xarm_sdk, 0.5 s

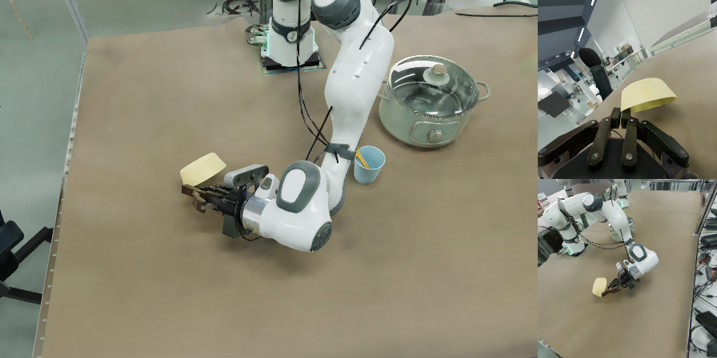R 536 -329 79, -61 -74 -29, -55 66 -51, 2. Camera 1159 -229 989, -57 8 -82, 14 99 0
arm.set_servo_cartesian([535.8, -329.0, 79.0, -119.3, -53.9, 164.6])
arm.set_gripper_position(27)

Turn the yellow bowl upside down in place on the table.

arm.set_servo_cartesian([539.6, -338.8, 63.3, -117.5, -52.6, 162.5])
arm.set_gripper_position(0)
